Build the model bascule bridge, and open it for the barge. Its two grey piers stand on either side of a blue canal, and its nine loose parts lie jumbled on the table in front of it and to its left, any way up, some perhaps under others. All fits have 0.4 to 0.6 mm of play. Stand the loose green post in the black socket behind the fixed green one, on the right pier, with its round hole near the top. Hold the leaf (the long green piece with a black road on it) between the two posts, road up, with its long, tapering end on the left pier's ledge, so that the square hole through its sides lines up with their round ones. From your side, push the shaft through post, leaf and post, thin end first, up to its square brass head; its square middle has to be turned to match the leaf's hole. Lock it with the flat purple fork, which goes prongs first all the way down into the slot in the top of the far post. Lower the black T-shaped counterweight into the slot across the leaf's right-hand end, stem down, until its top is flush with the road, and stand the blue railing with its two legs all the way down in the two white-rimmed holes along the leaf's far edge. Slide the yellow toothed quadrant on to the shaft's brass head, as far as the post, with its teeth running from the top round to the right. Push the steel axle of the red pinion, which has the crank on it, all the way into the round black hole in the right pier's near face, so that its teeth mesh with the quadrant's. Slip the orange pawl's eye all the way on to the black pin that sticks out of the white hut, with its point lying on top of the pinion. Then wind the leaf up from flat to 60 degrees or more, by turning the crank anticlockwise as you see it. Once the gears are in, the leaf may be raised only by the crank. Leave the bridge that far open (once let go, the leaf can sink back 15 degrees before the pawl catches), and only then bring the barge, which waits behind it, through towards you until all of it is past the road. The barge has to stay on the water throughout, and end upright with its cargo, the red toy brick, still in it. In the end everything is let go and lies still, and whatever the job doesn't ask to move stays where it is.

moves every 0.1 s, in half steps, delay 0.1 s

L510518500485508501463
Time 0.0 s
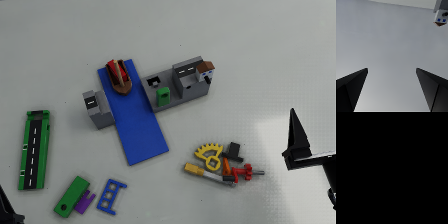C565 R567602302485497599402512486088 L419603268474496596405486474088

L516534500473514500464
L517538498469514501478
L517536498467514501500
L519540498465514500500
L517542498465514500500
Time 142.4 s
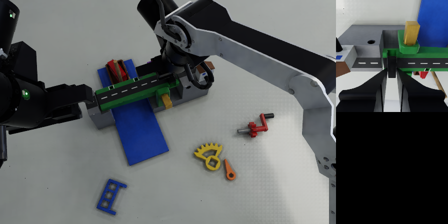C565 R501632338487594532407500463016 L459599294520594526404524487037

R500518502
R502514502
R502510502
R500508500
R500508500
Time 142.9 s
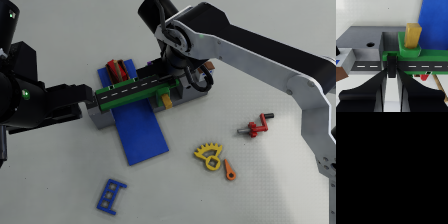C565 R501634338487594532407500463016 L459599294520594526404524487037

R500508502
R500506502
R500506500
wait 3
R498502500498498500514
R500500500498498500511
R500500500500500500508
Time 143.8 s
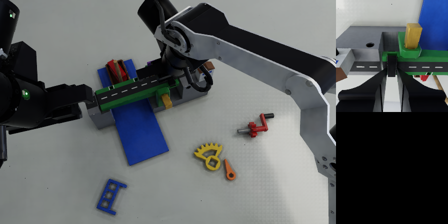C565 R501634339487594532407500462025 L459599294520594526404524487037

hold
hold
hold
R504472491 L479502503506502491487
R506444481 L457506507512504484487
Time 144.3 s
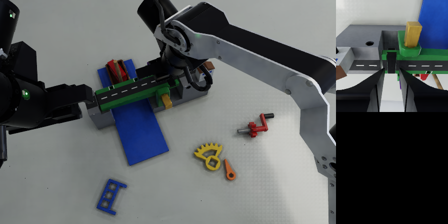C565 R502633337488595530407501462025 L458600294525593526404528491029

R506440483 L451506507511500486493
R491450467500492500540 L447504507514500483500
R480472442497482495540 L440506511519502478500
R469494427495476493540 L432508509517500479500
R465510427494476492529 L439508507514498483500
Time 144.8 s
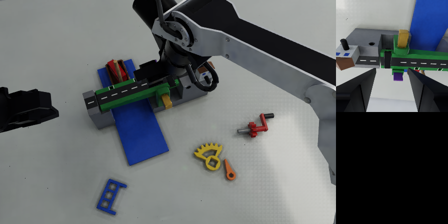C565 R499625329487595529411502454070 L447601296540584535410544499025

R470518432492476492517 L449508507512500484500
R470520432492476492506 L449506507514500485500
R469520429491476494500 L447508508514500485500
R469518429493476494500 L449508509512500484500
R470520432494476492500 L468508507504498491500
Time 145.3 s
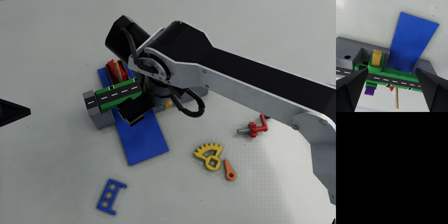C565 R492630313488597521422504438086 L436602297553573544417556507025

R469520429494476492500 L485506505
R468520431492476492500 L495502503
R471522430492476492500 L500500502
R470526432492476492500
R468524431492476492500
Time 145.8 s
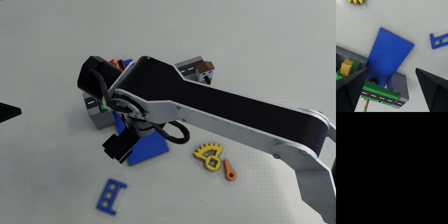C565 R484633297490599513436504423086 L434603298553572544418557505025

R470524432492476492500
R468524431492476492500
R468522433494478492500
R468524431494476492500
R470522434492476492500
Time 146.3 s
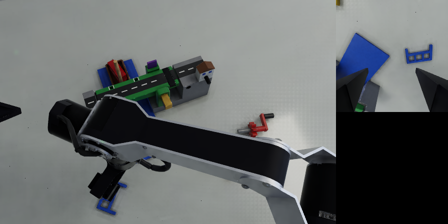C565 R477639281495600506452503412086 L434603298553572545418557505025

R474520443494480492500
R481516459495486495500
R488520473497490497500
R492524482498492498500
R493526484498494498500
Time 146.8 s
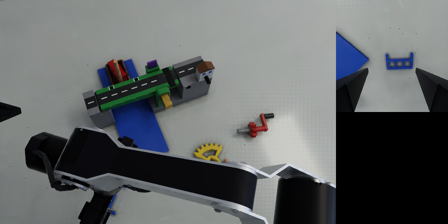C565 R473643272498600502462501407086 L434603298553572545418557505025

R493524486
R495522487498496498500
R494518488
R494518488498496500500
R494516488
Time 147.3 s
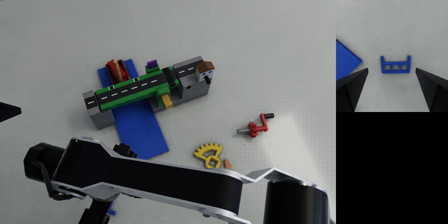C565 R472647270499600502464501407086 L434603298553572545418557506025

R496514489
R498512491
R497508495
R498504498
R498502498
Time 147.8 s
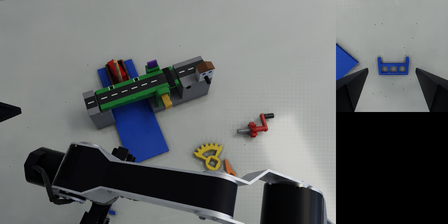C565 R471649269499600502465501406086 L434603298553572545418557506025

R498502498
R498502498
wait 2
R498516498498498500500
R499526496
R501530496
R503526497
R500518498
